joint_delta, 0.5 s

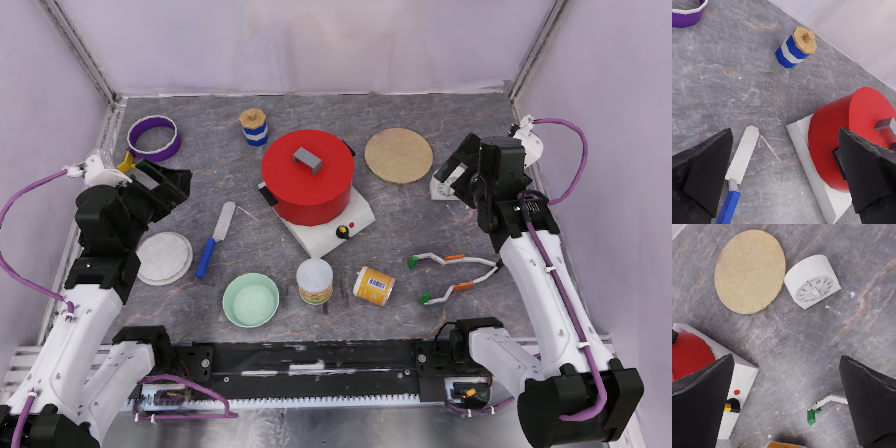R joints 3 57 51 -32 13 38, 301 -303 222, 79 -17 -59, -46 -80 -39, 87. L joints 0 44 28 1 3 -36, 311 278 216, 97 -6 -25, 10 -81 58, 87. Camera -150 -31 903, 47 -2 -88, -2 -100 1

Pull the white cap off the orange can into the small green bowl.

R477362372550302283500
